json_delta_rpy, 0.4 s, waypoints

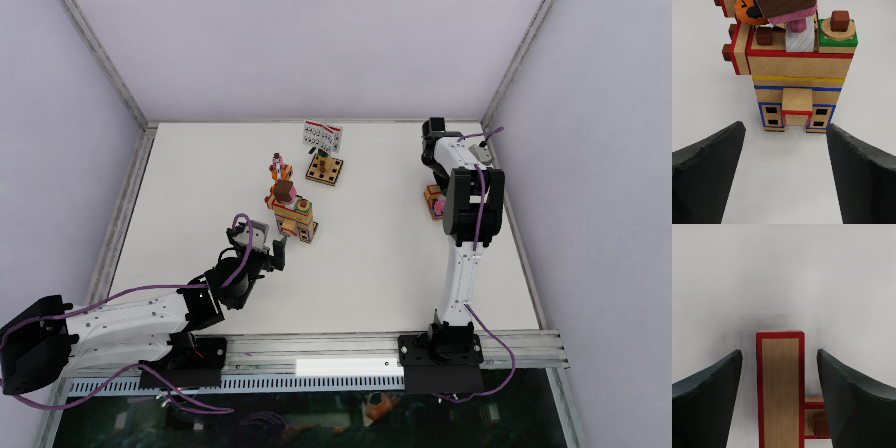R 458 -411 49, 11 -70 -71, -99 -15 -1, 53. L 237 92 166, 94 -32 -11, -32 -95 -3, 58. Camera -154 -36 928, 48 -3 -88, -2 -100 2

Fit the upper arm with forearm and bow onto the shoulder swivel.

{"right": {"position": {"x": 0.2, "y": 0.0, "z": 0.2}, "rotation": {"roll": 0.3, "pitch": 0.4, "yaw": 0.5}, "grip": 0.62}, "left": {"position": {"x": 10.4, "y": -8.0, "z": -26.9}, "rotation": {"roll": -1.2, "pitch": 0.4, "yaw": -0.8}, "grip": 0.66}}
